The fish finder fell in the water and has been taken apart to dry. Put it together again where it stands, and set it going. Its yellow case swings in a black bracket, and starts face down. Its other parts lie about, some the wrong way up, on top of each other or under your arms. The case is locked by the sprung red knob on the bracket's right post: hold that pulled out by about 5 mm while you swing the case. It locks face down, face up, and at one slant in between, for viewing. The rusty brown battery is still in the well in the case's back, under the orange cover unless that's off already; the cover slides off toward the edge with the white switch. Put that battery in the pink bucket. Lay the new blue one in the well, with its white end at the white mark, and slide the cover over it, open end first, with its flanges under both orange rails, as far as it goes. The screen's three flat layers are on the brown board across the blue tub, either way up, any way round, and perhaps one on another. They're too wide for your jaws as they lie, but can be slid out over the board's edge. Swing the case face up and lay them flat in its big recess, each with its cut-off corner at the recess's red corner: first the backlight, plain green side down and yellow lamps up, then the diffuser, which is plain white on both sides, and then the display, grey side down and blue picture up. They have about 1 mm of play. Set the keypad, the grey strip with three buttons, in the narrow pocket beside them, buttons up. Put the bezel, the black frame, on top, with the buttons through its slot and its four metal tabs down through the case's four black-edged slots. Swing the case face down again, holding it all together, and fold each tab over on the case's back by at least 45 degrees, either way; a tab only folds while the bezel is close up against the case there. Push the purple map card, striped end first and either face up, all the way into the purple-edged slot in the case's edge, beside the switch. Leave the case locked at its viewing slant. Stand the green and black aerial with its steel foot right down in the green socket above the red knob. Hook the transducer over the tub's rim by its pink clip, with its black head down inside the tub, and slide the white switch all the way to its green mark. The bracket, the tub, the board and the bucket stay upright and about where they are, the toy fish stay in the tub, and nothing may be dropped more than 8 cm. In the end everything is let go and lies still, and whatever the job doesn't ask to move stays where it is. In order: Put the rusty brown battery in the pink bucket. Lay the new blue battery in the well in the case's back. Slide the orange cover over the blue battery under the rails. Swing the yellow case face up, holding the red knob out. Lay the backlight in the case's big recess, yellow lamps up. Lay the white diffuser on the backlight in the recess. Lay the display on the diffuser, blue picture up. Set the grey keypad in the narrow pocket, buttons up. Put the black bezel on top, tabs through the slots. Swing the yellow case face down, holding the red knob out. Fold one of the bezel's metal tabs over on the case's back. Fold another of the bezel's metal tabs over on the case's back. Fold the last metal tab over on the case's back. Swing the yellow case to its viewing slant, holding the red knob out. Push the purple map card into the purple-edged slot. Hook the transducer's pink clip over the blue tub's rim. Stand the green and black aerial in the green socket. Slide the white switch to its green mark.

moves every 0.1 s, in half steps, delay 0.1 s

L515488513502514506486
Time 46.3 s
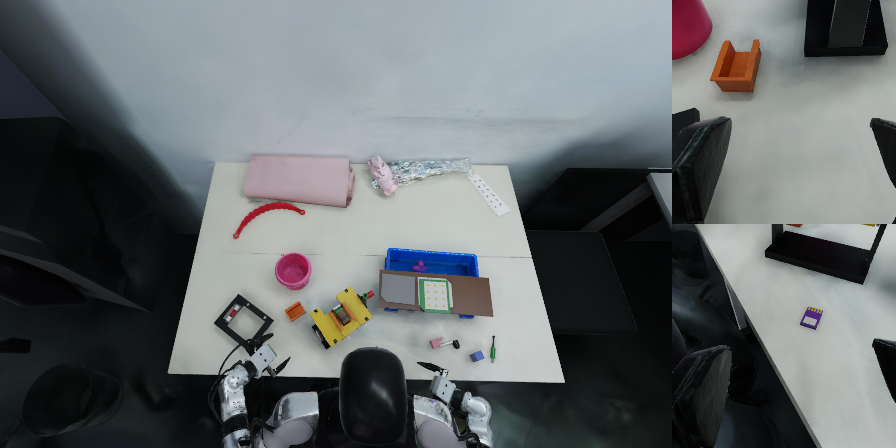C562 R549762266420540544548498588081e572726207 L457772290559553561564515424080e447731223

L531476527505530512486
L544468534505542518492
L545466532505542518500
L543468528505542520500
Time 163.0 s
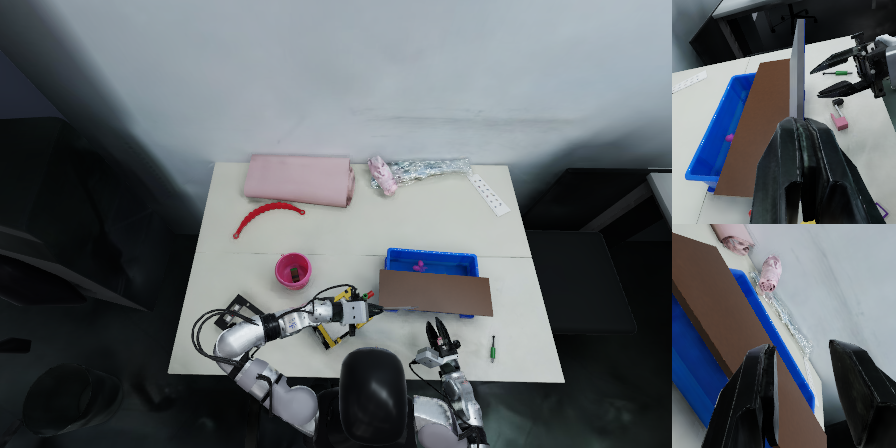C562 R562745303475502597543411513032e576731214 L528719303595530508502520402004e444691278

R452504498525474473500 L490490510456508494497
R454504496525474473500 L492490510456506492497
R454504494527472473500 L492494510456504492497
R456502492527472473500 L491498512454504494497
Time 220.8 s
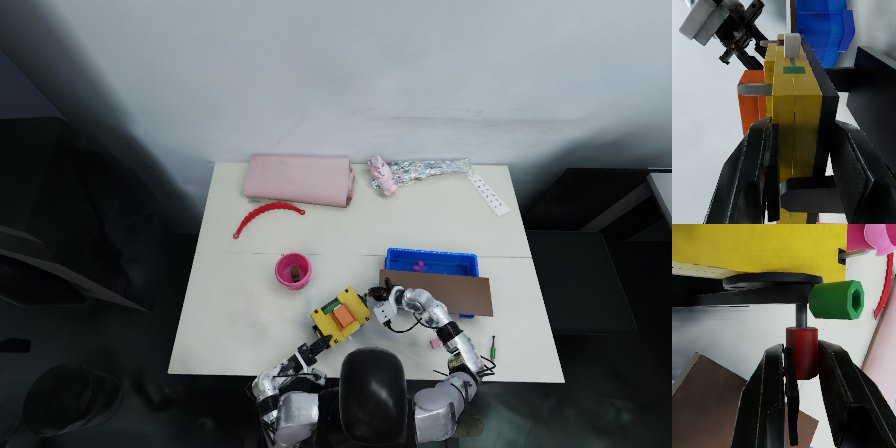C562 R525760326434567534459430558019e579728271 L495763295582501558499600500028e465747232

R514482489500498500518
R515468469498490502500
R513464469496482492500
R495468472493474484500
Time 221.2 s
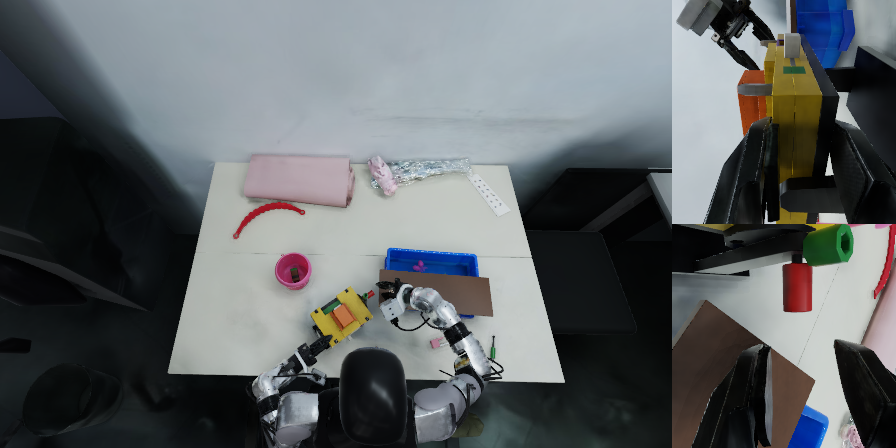C562 R532755326439570536455432558037e581724272 L495763295582501558499600500028e465747232

R477480481491468478500
R473494483489466474500
R454498494493464474500
R438494501497460478500
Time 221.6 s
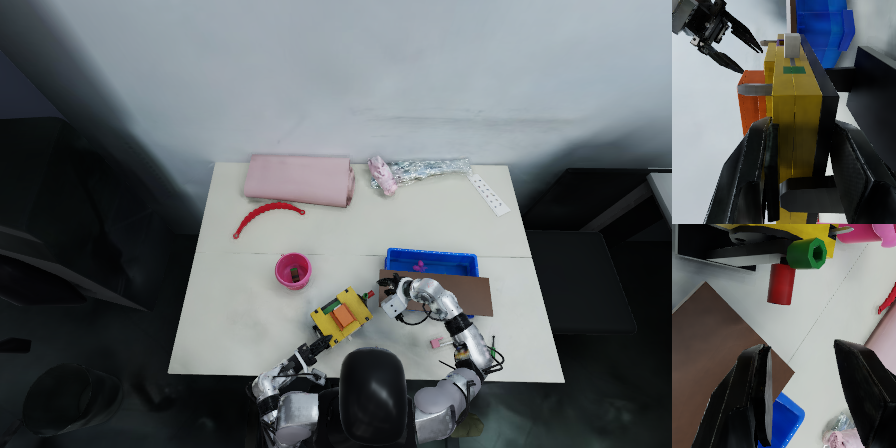C562 R528749328445579526437440549037e577719279 L495763295582501558499600500028e465747232

R428492509499460480500
R434496511501464480500
R450502508501472484500
R454514498499472484500
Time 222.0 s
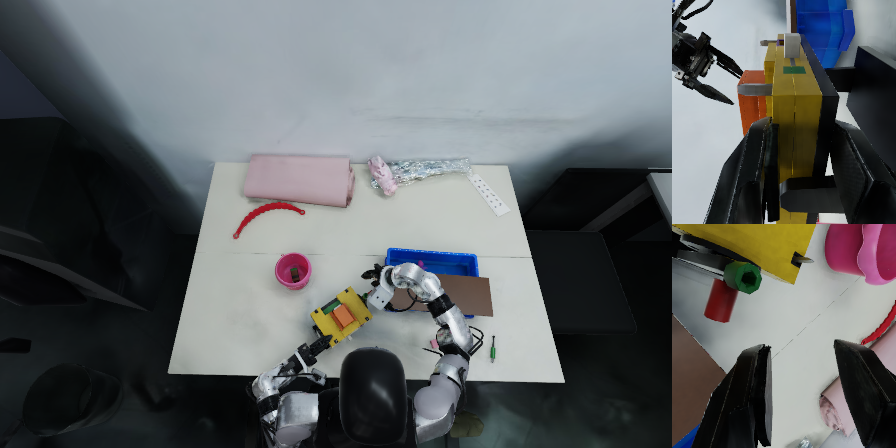C562 R520746332448583520426445537037e568715287 L495763295582501558499600500028e465747232

R456520492499470482500
R455520488499470482500
R473520487499478488500
R477522485498480490500
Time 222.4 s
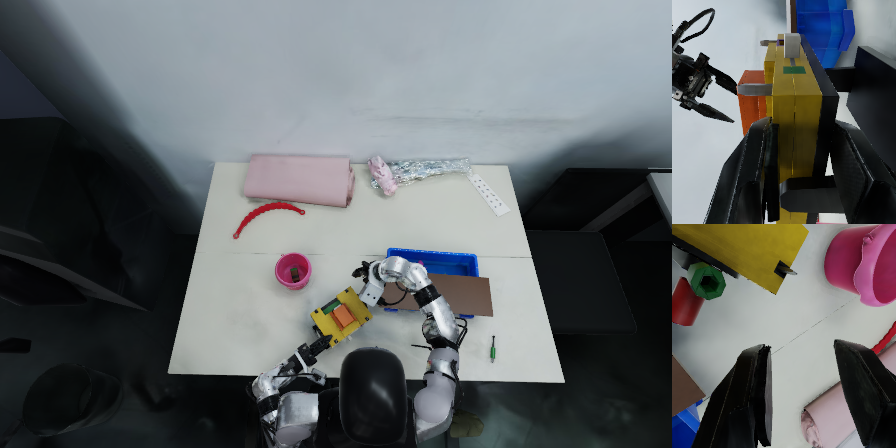C562 R515747332453587515418451528037e560712291 L495763295582501558499600500028e465747232

R475520483498480490500
R471518481498480490500
R477518483500482490500
R477518483500482490500
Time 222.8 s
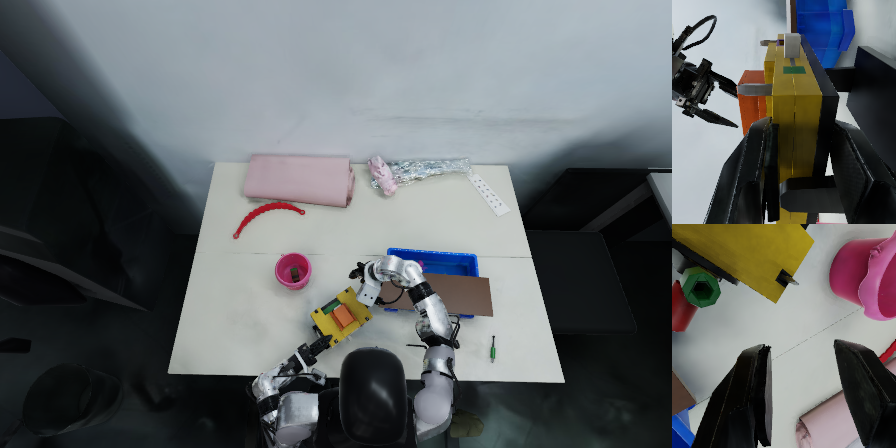C562 R513748332455589512415454524037e557711292 L495763295582501558499600500028e465747232

R475518483500482490500
R475518483500482492500
R481516483500484492500
R483512485498486494500
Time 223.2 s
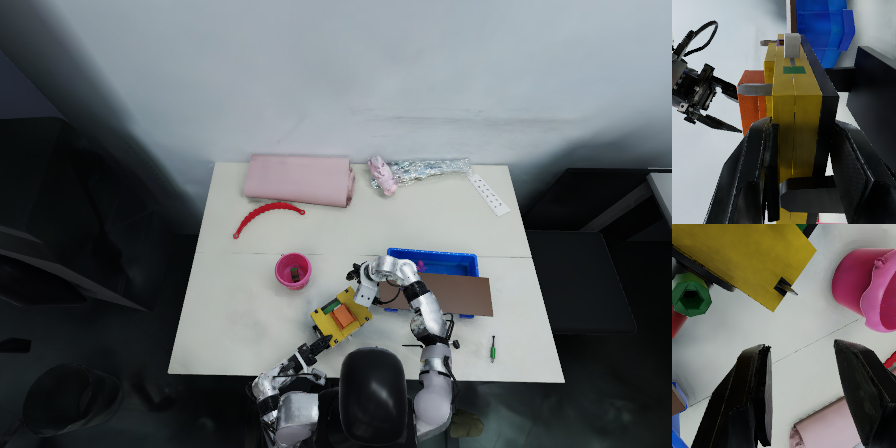C562 R511750332457590510412456520037e554710292 L495763295582501558499600500028e465747232

R485508485498488496500
R485508485498490496500
R489508486500490496500
R489508486500490496500
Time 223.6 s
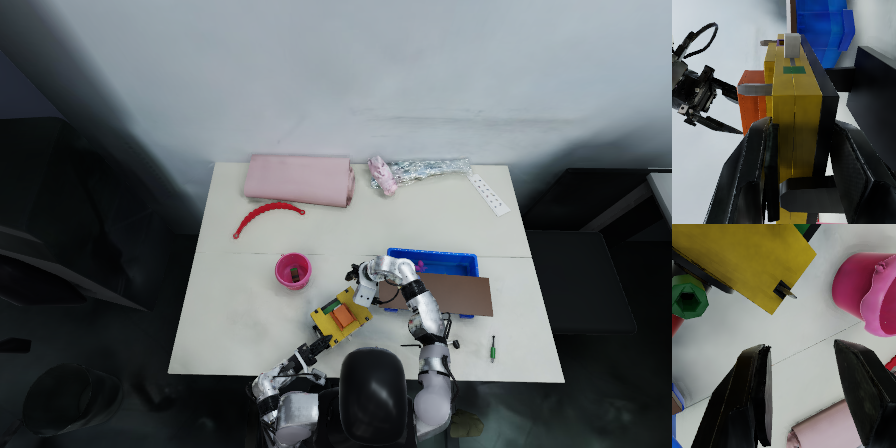C562 R510750331458590509412457518037e553710292 L495763295582501558499600500028e465747232

R491508488498492498500
R494504492
R496502496
R496498498
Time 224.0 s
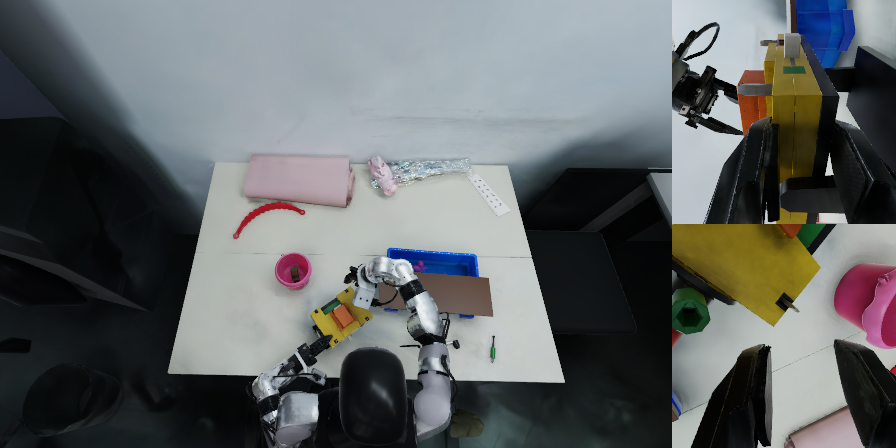C562 R510751330459591507410458516037e552710292 L495763295582501558499600500028e465747232

R496498500
hold
hold
hold
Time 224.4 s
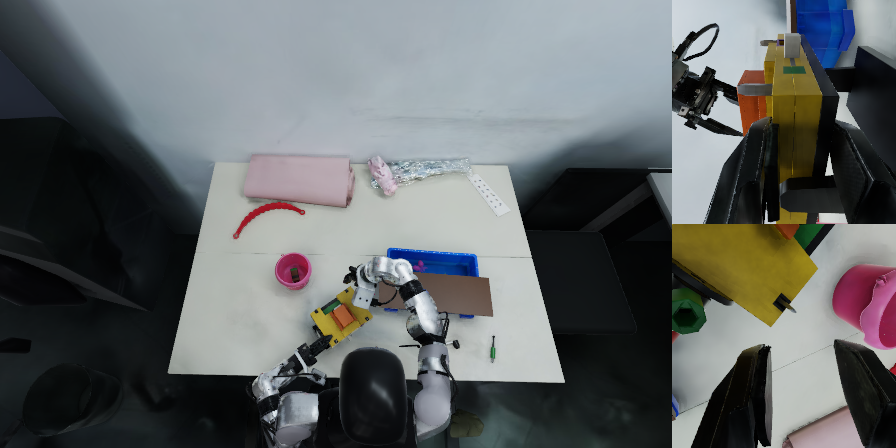C562 R510751330459591507411458516037e551710292 L495763295582501558499600500028e465747232

hold
R500522500500500500463
R502544500502502500463
R498544494502502498477
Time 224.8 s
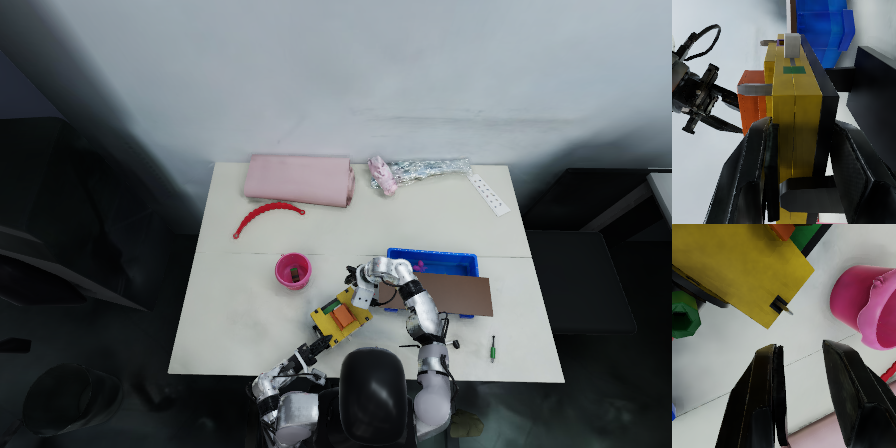C562 R509755329457590507411457516002e552711292 L495763295582501558499600500028e465747232

R489528488
R483510489
R483510487
R485514487
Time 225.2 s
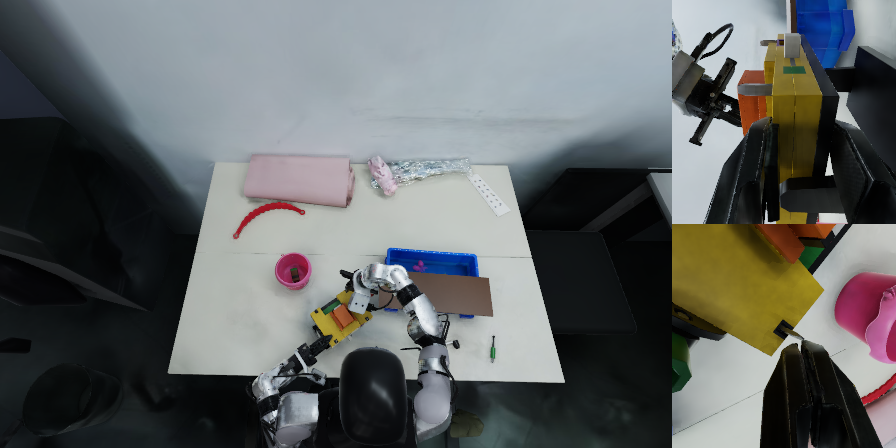C562 R506757328458590508411457516000e553714292 L495763295581501558499600500028e465747232

R487516489
R492516492
R494518494
R492498492
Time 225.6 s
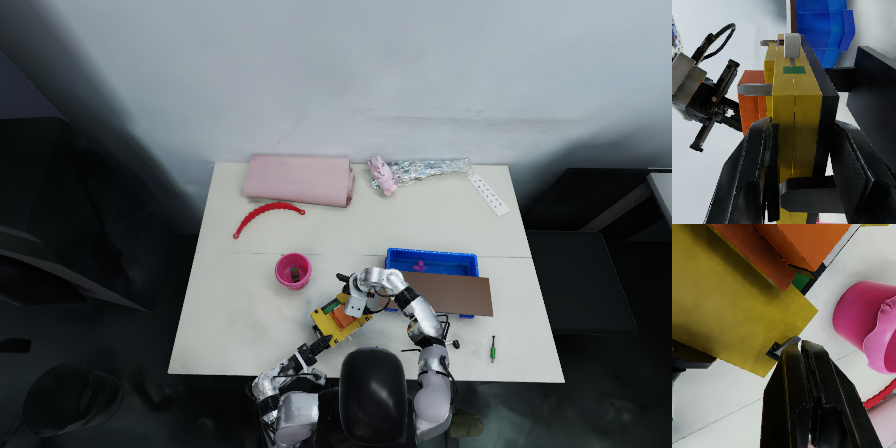C562 R504759326458590508411457516000e553716291 L495763295581501558499600500028e465747232

R488480491
R471480477
R453486468
R440494461
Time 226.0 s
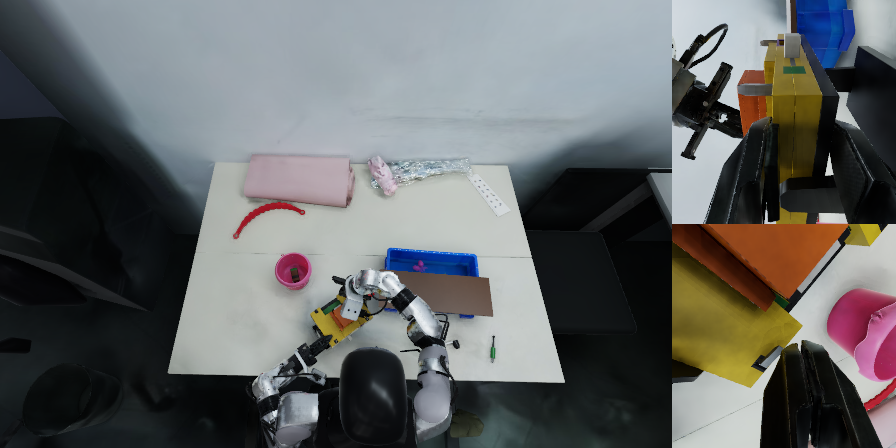C562 R500756322459591508410458515000e552717291 L495763295581501558499600500028e465747232

R438500459
R442504461
R446504462
R459506474
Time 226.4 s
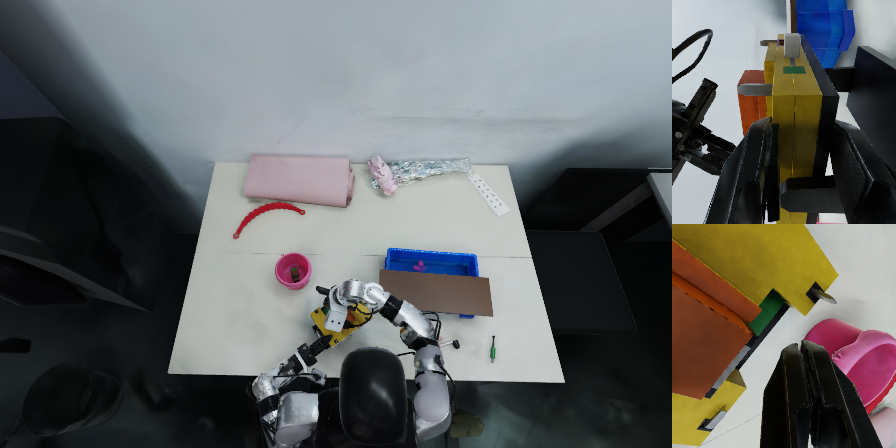C562 R488756314457590506411457515000e548719290 L495763295581501558499600500028e465747232

R471508483
R479510487
R481510487
R481512487
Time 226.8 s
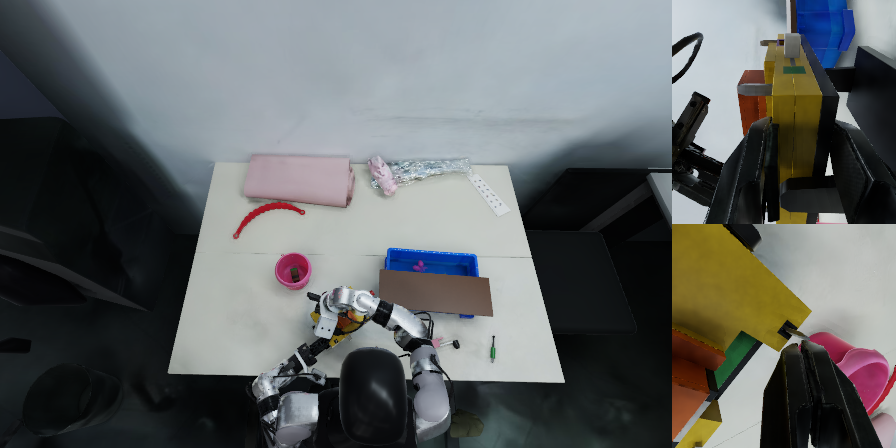C562 R483757311458591507411458516000e544720290 L495763295581501558499600500028e465747232

R483514489
R488516493
R492516496
R496496498
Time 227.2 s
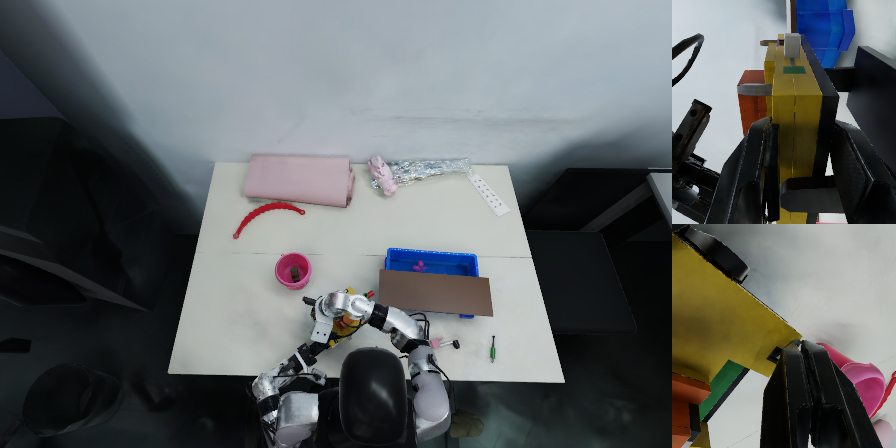C562 R481759309458590507411457516000e543721289 L495763295581501558499600500028e465747232

R496474498
R509464482
R521460467e532492507
R534474444498500502500e550504502
